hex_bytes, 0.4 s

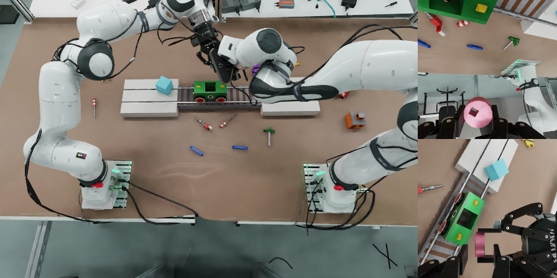R 42 833 633, -32 86 41, -40 -51 76, 38. L 28 856 649, 39 49 -78, 92 -14 38, 38. Camera 1157, -2 93 36, 100 2 0

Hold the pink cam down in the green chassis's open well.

7FD80483C8008008009227F27FD7FE8017F57FCFFF
